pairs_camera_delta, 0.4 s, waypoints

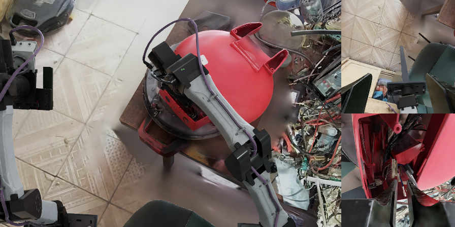R 67 -43 1235, 9 9 99, 64 -77 1, 15. L -343 -32 1081, 6 -9 99, 100 6 -5, 87. Camera 1306, 0 -35 -94

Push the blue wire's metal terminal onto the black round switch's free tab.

R: position x=+7 y=+7 z=+1 rotation rx=-1.7 ry=+1.6 rz=+0.1 grip=-1
